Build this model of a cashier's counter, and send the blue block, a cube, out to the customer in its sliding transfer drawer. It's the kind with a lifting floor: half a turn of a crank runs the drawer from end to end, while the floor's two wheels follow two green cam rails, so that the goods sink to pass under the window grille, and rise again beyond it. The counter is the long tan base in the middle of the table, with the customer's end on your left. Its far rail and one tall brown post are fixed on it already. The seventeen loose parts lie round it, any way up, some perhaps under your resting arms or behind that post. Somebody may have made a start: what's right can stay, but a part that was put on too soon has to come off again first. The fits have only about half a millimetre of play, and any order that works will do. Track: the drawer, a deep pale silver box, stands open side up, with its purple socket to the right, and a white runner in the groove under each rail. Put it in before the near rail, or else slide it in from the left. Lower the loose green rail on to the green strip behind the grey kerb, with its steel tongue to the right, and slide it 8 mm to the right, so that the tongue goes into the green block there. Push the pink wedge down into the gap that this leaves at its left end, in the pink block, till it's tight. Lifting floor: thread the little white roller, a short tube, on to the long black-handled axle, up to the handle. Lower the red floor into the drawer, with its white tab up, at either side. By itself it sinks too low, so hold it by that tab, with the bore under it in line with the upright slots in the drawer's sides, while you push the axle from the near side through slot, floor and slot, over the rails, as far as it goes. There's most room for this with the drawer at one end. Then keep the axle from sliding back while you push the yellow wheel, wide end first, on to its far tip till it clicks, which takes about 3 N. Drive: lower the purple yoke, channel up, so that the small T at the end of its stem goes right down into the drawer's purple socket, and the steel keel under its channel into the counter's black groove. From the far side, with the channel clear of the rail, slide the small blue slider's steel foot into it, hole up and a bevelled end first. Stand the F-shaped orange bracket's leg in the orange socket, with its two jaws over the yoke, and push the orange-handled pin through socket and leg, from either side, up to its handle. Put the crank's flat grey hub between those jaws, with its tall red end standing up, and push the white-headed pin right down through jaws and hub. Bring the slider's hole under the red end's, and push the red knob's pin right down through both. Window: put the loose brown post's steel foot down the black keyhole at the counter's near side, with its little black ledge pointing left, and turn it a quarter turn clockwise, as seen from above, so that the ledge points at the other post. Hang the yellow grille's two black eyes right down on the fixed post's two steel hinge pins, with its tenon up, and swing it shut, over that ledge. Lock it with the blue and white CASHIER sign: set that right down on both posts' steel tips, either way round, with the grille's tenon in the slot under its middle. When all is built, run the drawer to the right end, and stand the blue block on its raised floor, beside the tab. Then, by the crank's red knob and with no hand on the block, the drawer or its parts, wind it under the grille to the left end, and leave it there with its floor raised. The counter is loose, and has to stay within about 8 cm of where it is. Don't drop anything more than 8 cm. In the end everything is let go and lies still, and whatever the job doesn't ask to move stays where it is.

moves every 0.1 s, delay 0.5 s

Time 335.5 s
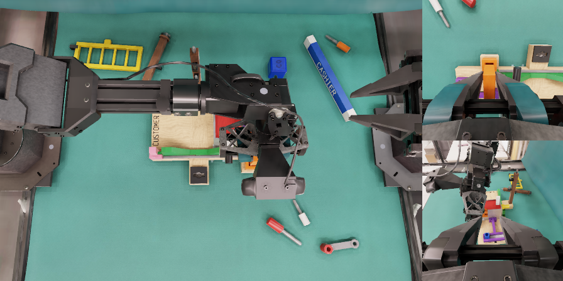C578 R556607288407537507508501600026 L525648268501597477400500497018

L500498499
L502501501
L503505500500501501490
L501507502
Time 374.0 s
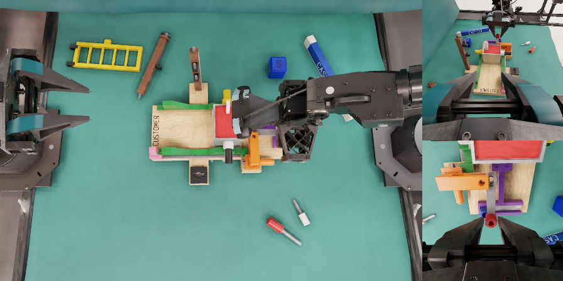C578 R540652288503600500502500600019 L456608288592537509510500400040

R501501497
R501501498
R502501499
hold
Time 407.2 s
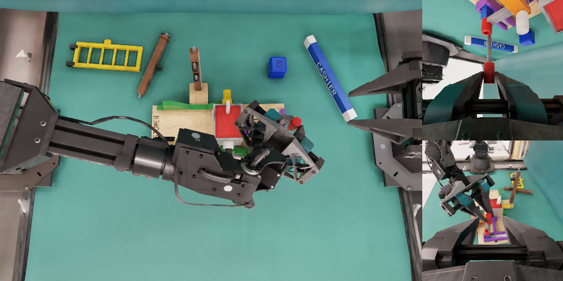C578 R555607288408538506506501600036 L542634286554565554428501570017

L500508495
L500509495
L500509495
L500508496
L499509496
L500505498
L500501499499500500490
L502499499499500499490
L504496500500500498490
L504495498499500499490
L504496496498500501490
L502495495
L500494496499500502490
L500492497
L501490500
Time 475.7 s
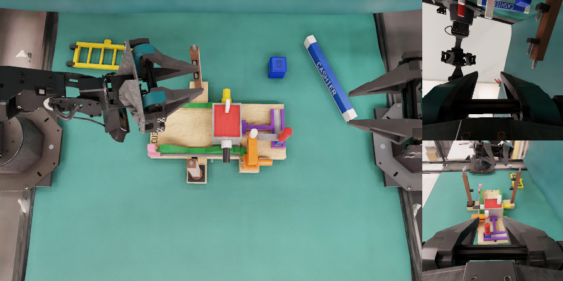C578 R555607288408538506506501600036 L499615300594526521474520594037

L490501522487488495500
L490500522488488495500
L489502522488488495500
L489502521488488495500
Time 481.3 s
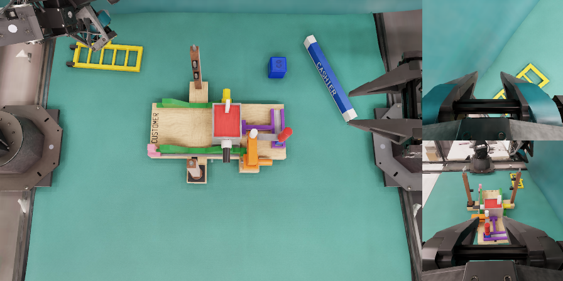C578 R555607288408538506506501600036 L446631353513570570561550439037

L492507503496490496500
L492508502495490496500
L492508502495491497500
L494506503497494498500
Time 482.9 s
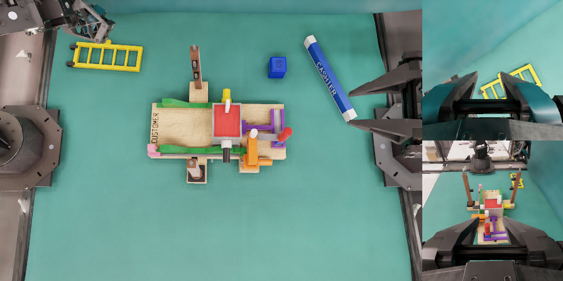C578 R555607288408538506506501600036 L440635354505578563582533453037

L494505499496491495500
L491505499495488494500
L490506499494486494500
L491506498494486494500
L492506498495486494500
L492506498495485494500
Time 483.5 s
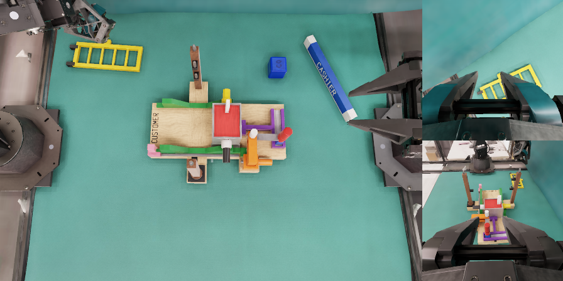C578 R555607288408538506506501600036 L440636354504578562584531455037

L492507498494485494500
L493506498495486494500
L493505498495486494500
L493506498495486494500
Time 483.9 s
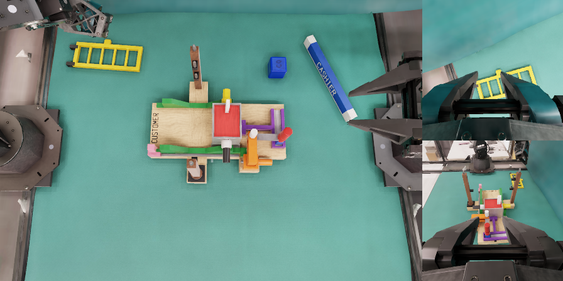C578 R555607288408538506506501600036 L436638354500582557592522469037

L493505498495486494500
L493505498495485495500
L494505497495486495500
L494505497496486495500
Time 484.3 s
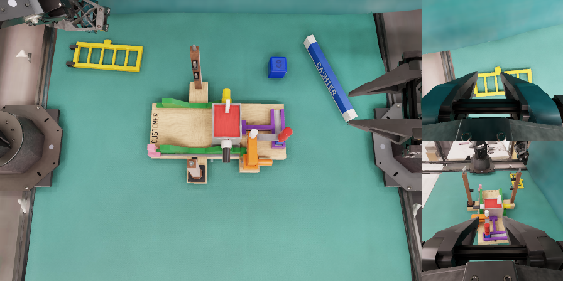C578 R555607288408538506506501600036 L433640353497585552598513485037

L493506497495485495500
L494506498495485495500
L494506497495485495500
L495505497496486495500
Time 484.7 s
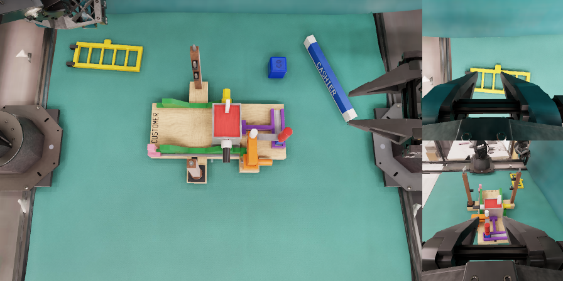C578 R555607288408538506506501600036 L431642353494588546600505503037

L495506497496486496500
L495505498496485496500
L494506497495485496500
L495506497495485496500
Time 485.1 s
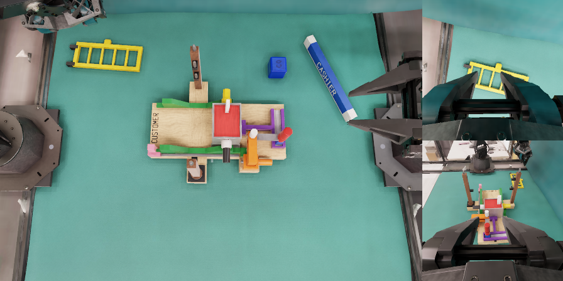C578 R555607288408538506506501600036 L429644352492591541598499522037

L495505498495485496500
L496505497496486496500
L496505497496485496500
L497505497495485496500
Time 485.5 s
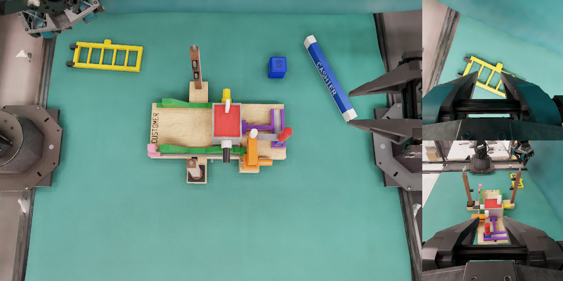C578 R555607288408538506506501600036 L427646351491593535592494540037

L497506498495485496500
L498505498496485496500
L498506497495485496500
L498505498495485496500
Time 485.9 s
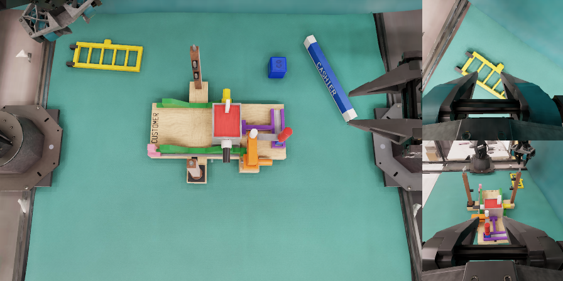C578 R555607288408538506506501600036 L425647351490595529582492557037

L498506498495485497500
L499506498495485497500
L500506498495485497500
L501506498495485496500
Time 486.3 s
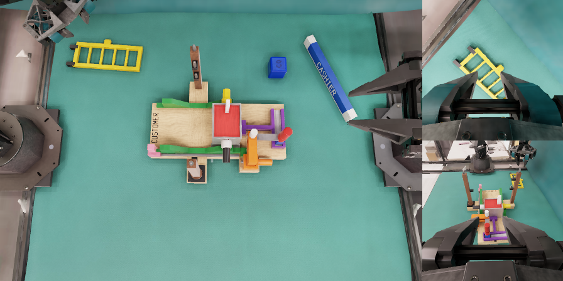C578 R555607288408538506506501600036 L424649350490597522569490572037

L500507499495485496500
L501507499495486496500
L502507498494486497500
L503506498494485497500
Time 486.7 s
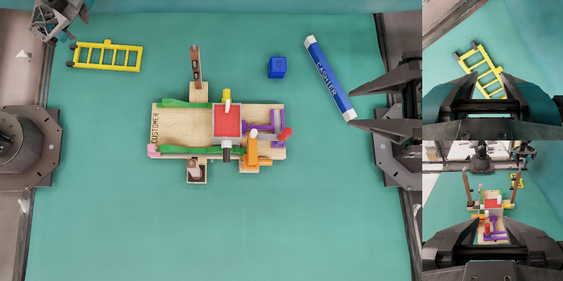C578 R555607288408538506506501600036 L424651350491598516553492584037

L503507498494485496500
L504507500495487496500
L504506500495488496500
L504504499495489496500
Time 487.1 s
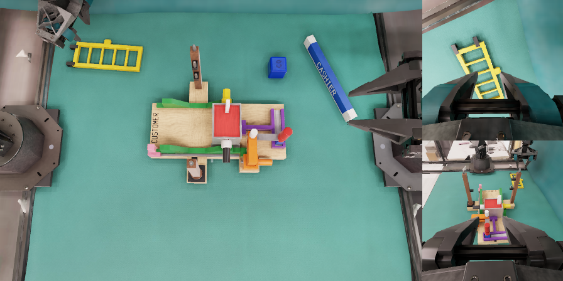C578 R555607288408538506506501600036 L424654350493599509536494593037

L503502497496490496500
L502501496497494498500
L501501496498497499500
L500500497
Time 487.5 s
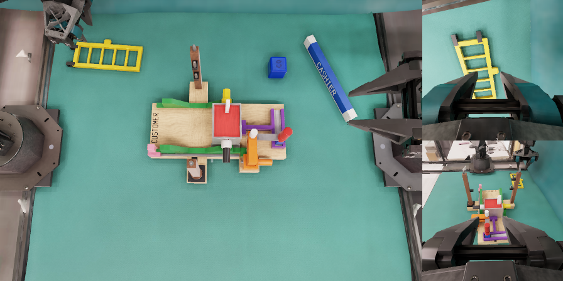C578 R555607288408538506506501600036 L426656350497600503518498598037

L500500497
L499500497
L499500497
L499500497
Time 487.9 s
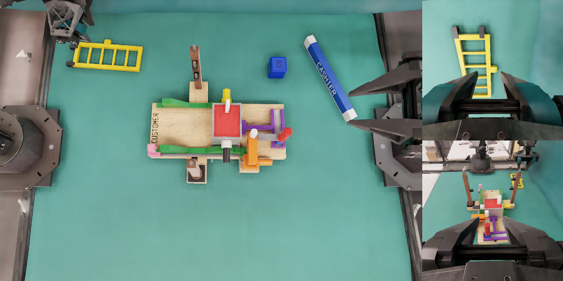C578 R555607288408538506506501600036 L427657350500600499508501600037

L499500497
hold
L500500498
hold
L497516494497500502479
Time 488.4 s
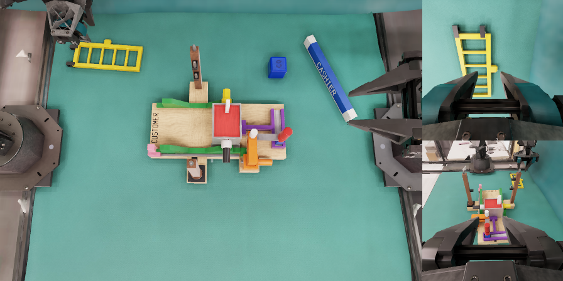C578 R555607288408538506506501600036 L427657350501600499507501600037

L494531490495501503479
L496533493497501502488
L498527498499500500500
L500521500
L499518499
L499515500500500500500
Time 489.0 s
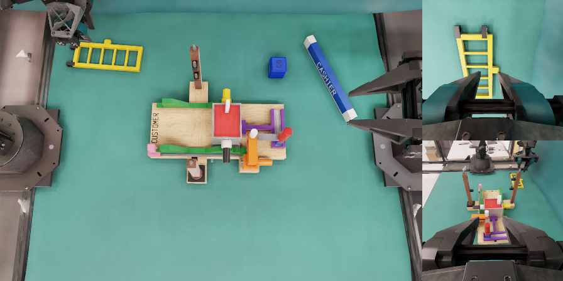C578 R555607288408538506506501600036 L427659349500600497507503600023

L500512501501501499500
L500509501
L500507500
L499505499
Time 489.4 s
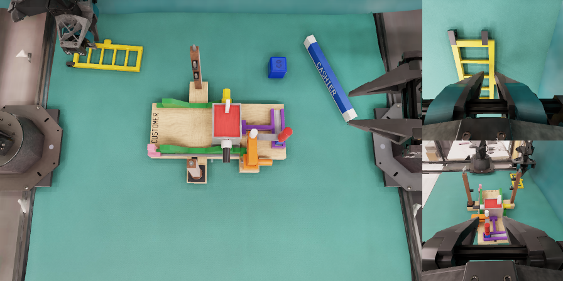C578 R555607288408538506506501600036 L426668349500600496507504600016

L499504499
L499503498
L498503499
L499503498
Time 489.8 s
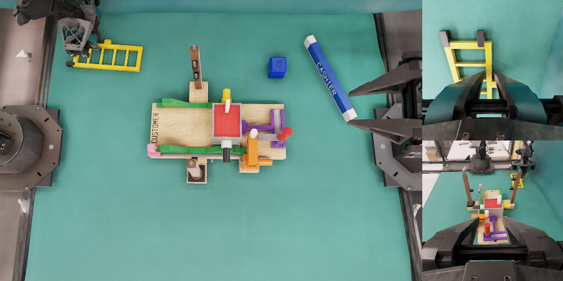C578 R555607288408538506506501600036 L427670350501600498508502600016

L499502498
L498502499
hold
hold
hold
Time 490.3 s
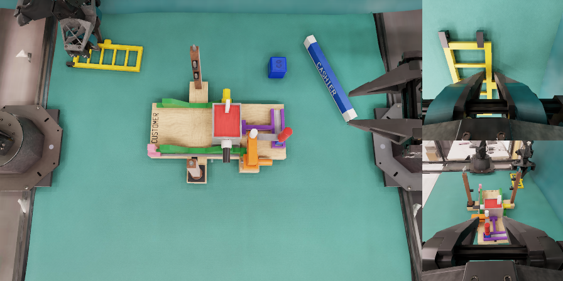C578 R555607288408538506506501600036 L427671350501600498508502600016

L500500499500500500484
L500500499500500500484
L500500499500500500492
L500501499500500500492
L501500500500499500492
hold
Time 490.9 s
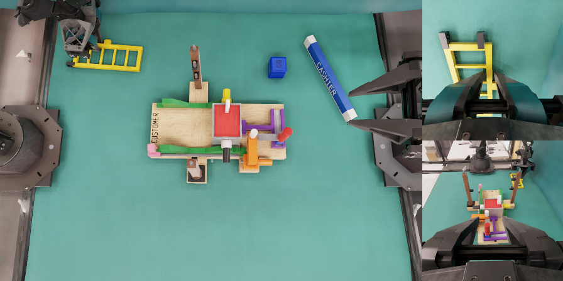C578 R555607288408538506506501600036 L427671349501600497508503600012

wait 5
L499481496502501499492
L498461493504502498492
L506451492510508495492
L514454490516514493492
L522465492521519491492
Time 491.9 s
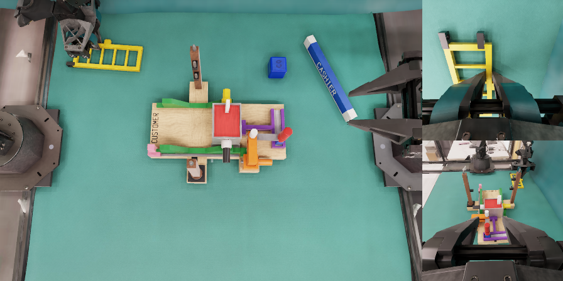C578 R555607288408538506506501600036 L427671349501600497507502600008

L526473495523520489492
L529481498523520488492
L530486497523520488492
L534487496523520488492
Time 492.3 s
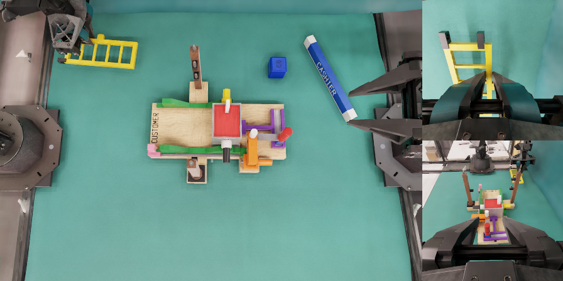C578 R555607288408538506506501600036 L427661347504600504511496599008

L536484496523520487492
L539482494523521486492
L541480492522521486492
L542479488521521485492
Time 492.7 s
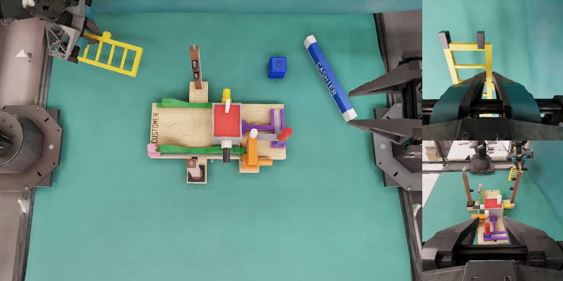C578 R555607288408538506506501600036 L435653345520595526531469590008

L543478486520521484492
L543477481519522483492
L544475476518523483492
L545475468517525482492
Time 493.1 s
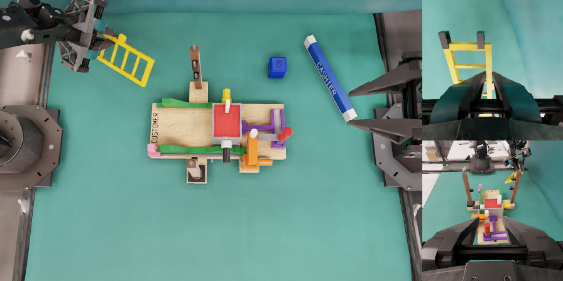C578 R555607288408538506506501600036 L447649344541581542543443570008

L545475463515525481492
L543474457513525480492
L541472454512525480492
L538470449510525479492
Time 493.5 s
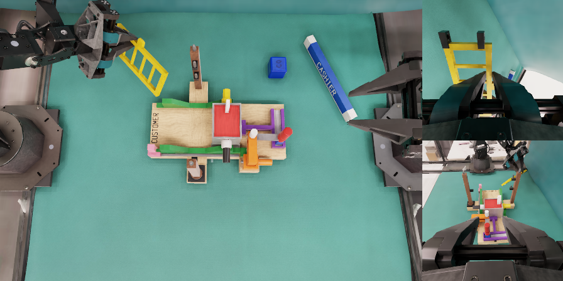C578 R555607288408538506506501600036 L462643338565561545543421544008

L535467445509525477492
L528463444508523477492
L521460445507521478492
L513471465505513485492
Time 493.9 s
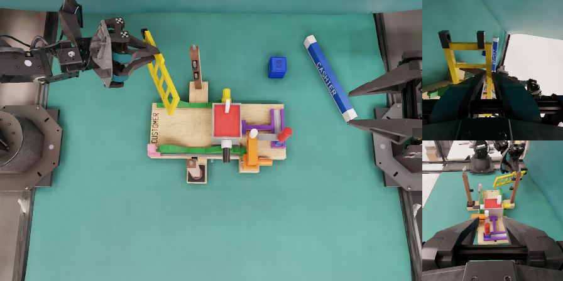C578 R555607288408538506506501600036 L478634325588537530533407519009

L507482485504506492492
L504489498503501495492
L504490502502500496492
L504491502502500497492
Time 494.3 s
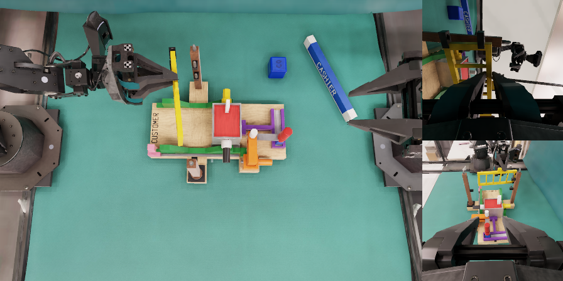C578 R555607288408538506506501600036 L489624306599512505512401505009

L503493502502500497492
L503492502502500497492
L503494501
L502496501
